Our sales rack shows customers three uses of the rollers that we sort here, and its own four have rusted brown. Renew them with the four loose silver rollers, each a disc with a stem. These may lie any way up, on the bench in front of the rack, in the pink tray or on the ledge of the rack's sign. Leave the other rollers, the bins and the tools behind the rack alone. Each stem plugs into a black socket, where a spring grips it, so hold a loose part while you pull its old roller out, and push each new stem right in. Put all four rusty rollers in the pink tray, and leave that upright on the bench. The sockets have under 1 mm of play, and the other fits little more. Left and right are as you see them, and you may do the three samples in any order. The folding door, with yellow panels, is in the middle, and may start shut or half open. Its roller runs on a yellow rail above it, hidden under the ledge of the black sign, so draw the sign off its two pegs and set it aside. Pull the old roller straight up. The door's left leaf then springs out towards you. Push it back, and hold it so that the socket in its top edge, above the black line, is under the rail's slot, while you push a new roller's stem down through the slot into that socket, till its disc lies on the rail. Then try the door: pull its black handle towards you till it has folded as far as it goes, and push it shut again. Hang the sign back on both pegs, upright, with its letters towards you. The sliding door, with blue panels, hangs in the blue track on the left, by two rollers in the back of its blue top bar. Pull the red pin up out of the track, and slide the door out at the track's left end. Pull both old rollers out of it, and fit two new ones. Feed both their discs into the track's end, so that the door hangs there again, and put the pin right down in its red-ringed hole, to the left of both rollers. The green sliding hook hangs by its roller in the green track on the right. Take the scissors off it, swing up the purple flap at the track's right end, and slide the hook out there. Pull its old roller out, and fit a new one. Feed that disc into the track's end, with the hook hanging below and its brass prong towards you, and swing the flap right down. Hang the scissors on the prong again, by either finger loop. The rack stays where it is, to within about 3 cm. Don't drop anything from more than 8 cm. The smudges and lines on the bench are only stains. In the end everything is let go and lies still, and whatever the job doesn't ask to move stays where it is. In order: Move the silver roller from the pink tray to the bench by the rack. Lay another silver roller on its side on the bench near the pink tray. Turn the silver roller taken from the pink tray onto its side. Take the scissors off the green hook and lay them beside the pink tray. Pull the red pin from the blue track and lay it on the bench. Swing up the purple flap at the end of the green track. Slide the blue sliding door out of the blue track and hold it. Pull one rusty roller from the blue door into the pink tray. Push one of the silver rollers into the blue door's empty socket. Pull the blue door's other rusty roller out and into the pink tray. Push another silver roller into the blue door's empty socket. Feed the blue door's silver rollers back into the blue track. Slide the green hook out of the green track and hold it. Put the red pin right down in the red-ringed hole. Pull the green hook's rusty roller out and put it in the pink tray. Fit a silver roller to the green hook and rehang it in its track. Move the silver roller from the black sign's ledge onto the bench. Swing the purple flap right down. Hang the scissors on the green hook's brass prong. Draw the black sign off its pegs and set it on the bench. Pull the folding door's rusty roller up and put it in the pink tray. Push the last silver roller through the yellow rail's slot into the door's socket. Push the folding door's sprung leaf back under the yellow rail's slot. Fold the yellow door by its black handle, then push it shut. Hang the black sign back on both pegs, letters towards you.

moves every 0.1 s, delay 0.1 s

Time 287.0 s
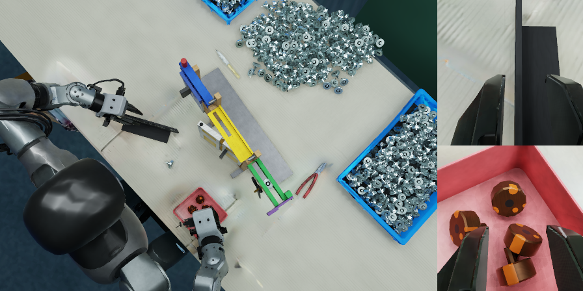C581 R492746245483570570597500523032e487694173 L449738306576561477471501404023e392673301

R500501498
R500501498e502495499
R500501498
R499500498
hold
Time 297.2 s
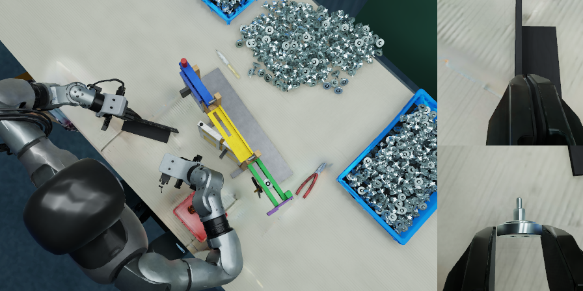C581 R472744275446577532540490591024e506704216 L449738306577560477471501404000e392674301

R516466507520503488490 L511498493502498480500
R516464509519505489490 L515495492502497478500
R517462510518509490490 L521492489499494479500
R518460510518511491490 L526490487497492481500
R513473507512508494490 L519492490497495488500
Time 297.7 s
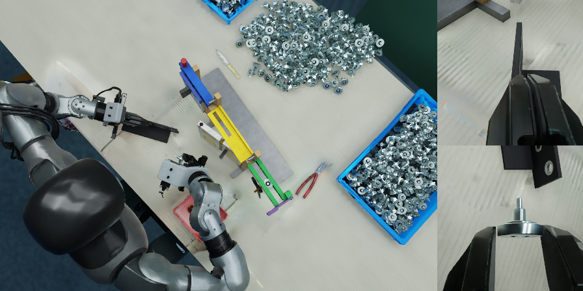C581 R479729278462574556542459581024e509699210 L456737302592536483479508403000e394683303

R513474507510510495490 L522492488494494492500
R515472509510513495490 L529491487491492493500
R514474508509511495490 L528492485491493494500
R509485505510495484490 L529493486490492496500
R506494503511479472490 L532493485489491497500
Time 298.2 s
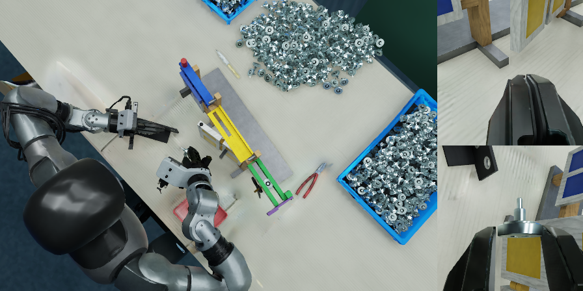C581 R484718281478567571545443568024e510696209 L468734297597522493493499400000e397690304

R501499502510476472490 L530493485490492497500
R498501502510471470490e503488491 L530495487489492499500
R498500502512466465490e503487493 L533496486487491499500e513524498
R501501501509475472490 L525497488490494499500e509520497
R500502500509473470490 L522498490492495498500
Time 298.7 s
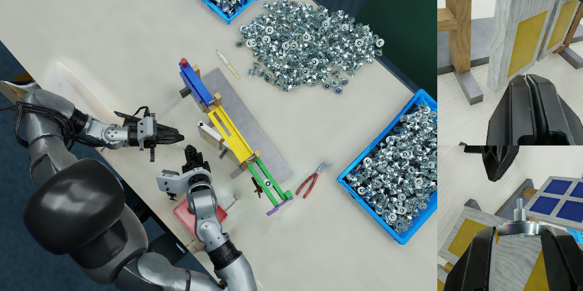C581 R485717282478566572483425563024e512689205 L482733291598520502506481402000e403698304

R500501500511468464490 L524498491492496497500
R502502499513461456490 L525500488491496497500
R501504498512460455490 L521502492493496498500
R502505498511460455490 L515501494495498499500
R503505498511461455490 L512500495496499499500
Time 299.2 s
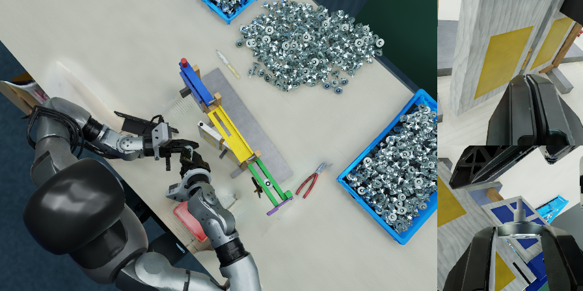C581 R484716282477564573417448519024e514683206 L490734287598517506511470405000e408706302

R510494502509482468490 L509498497
R516483506507502482490 L507497497498499498500
R516473511507514491490 L505497498
R517469515508518494490 L504496497
R516472515507519494490e501503515 L503496498
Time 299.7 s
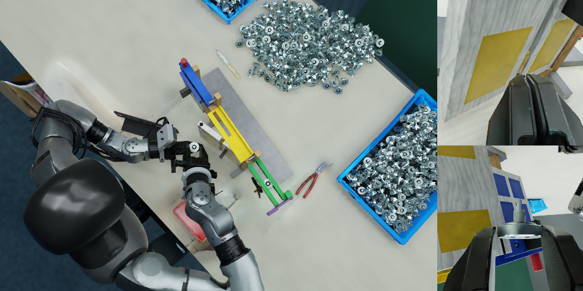C581 R488711285492562578403477509024e515679209 L492734286598518507512468406000e410708302

R517474515506519494490 L502496498
R518476517505519493490 L502495497
R520478517504519492490 L502495497
R515488511502514495490 L502495497
R515493509501513494490 L502495497
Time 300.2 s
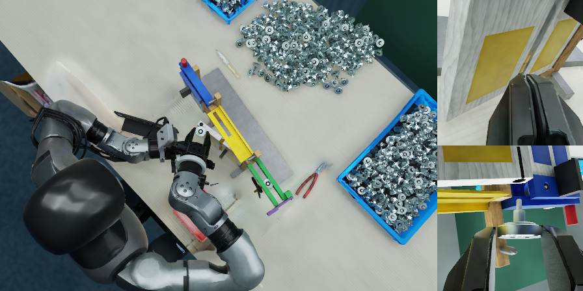C581 R493700292519555581406486532024e515680219 L492735286598518507513468406000e410708302

R515493510501512493490 L502495497
R514491513502511493490 L502495497
R514494508502509495490 L502495497
R512496507502507496490 L502495497
R511496507502507495490 L502495497
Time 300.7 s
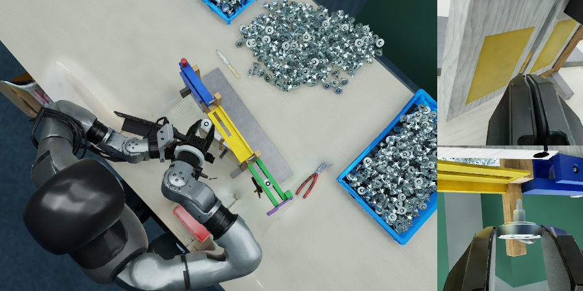C581 R496698295532552579410492542024e514679225 L492734286598518507513468406000e410708302

R509496508502506495490 L502497498
R510495507502506495490e498491508 L501498498
R510495507501506495490e499489507 L501498499
R509497507501506496490
R509499506501506497490
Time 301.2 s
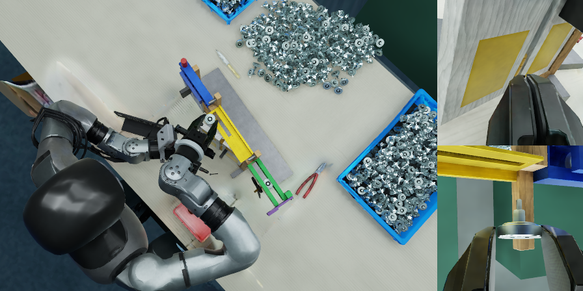C581 R498697298540549577412498547024e513678229 L493734286598517507512467406000e410708301

R508497504502504497490
R507495503502503498490
R505495502
R505496502
R504496502
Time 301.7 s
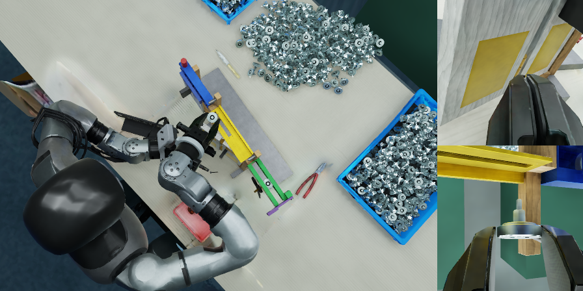C581 R500698299544548576414499550024e512678230 L493734286598517507512467406000e410708301

R504496502
R504496502
R504496502
R504496502
R502496502
R501497501
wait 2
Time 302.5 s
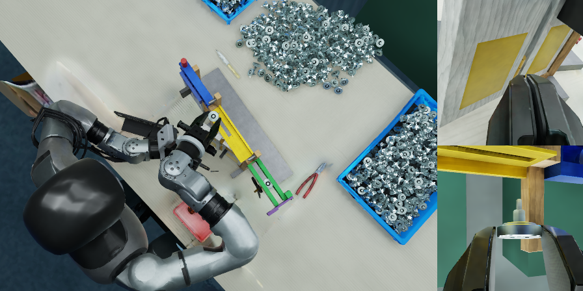C581 R500697299545547576414499551024e512678231 L493733286598516507512468406000e411708302

hold
L507500509
L512500516500501500500
L511503519
R500501502 L508505518499499503500
R499503503e499495502 L506505516
R499505503e499494503 L505504517
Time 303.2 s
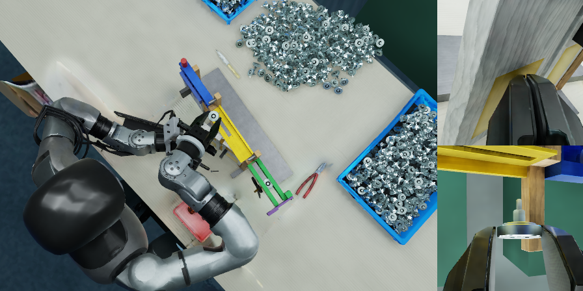C581 R500697300545546576414499552024e512677231 L497732290599515503508468406000e413707303

R498507501 L504504516
R499508501 L502503515
R498505502 L501503514
R498506502 L501502513
R498506502 L502502514
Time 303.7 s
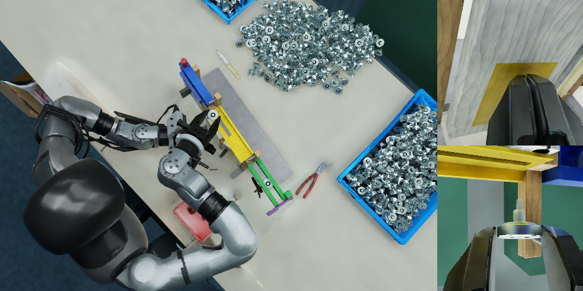C581 R500698300546546576415499552024e512676232 L499733293599516503508467406000e414706304

R499506502 L502502514
R499506501e499495502 L501502513
R499506500e500494501 L500501510
R499505499 L500501508
R499506499 L500501507
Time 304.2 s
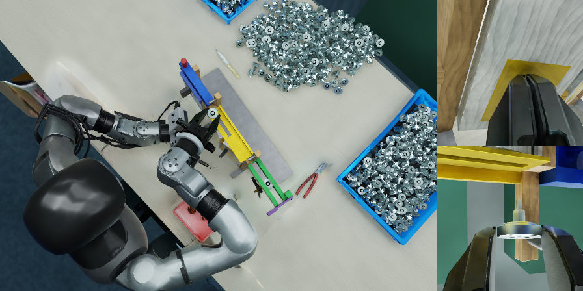C581 R500699301546546576415499552024e512675233 L499733296599516504509467406000e414705304

R499503499 L500501507
R499503499 L500501507
R499503500 L500501507
R498503500 L500501506
R499503499 L499501506
R498502500 L499501506
R499502500 L500501506
R499502500 L500501506
R498503499 L499501506
R498503499 L499501506
R499502499 L500501506
R499503500 L500501506
R499503500 L500501506
R499503499 L500501506
R498503499 L500501506
R498503499 L499501505
R499503499 L499500504
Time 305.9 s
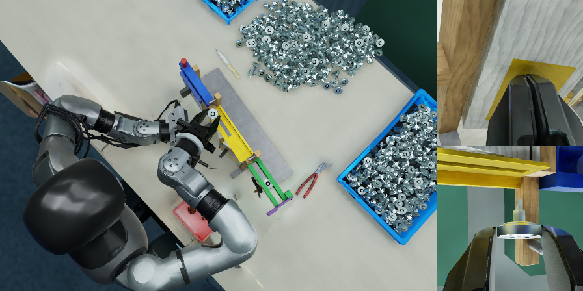C581 R500699301546546576415499552024e512675233 L499733297598517505510467406000e414705304

R499503500 L500500502
R499503500
R499503499
R498503499
R498503499
R499506500
R499508501499500499490
R500509501 L501500501
R501510501
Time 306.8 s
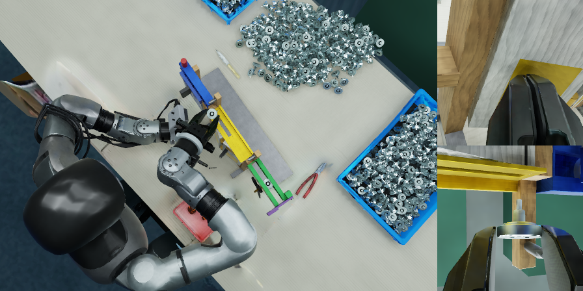C581 R499700302546546576414500552024e512676233 L499733298598517506511468406000e414705304

R502510500500501500490
R501509501
R500508501e499499502
R500507500e499497502
R500505499
